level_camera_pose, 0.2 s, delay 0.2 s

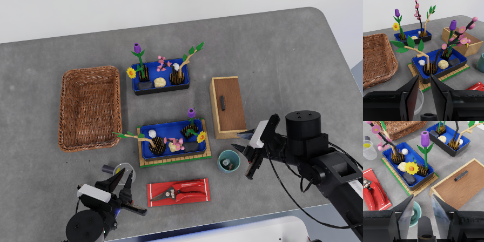R 150 591 173, -62 69 38, 52 -1 85, 29. L -136 600 87, 30 42 86, 94 0 -33, 19. Camera 743, 0 93 36, 100 0 0
R538648293438569538552499585029 L466650272530542586594500467019

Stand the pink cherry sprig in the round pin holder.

R538648293438569538552499585030 L465649271532543584593500464020
